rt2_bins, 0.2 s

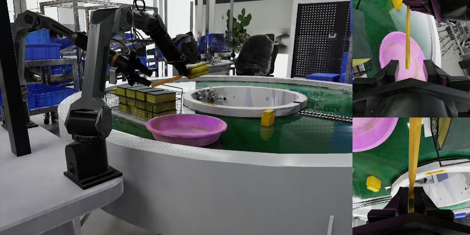R 482 -125 203, 62 -7 -79, 20 98 7, 7. L 354 -69 187, 46 -78 -42, -33 -59 74, 40. Camera -315 -960 327, 65 72 -25, 74 -67 0

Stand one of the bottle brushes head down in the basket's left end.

0 128 128 128 128 128 128 255 128 128 128 128 128 128 137
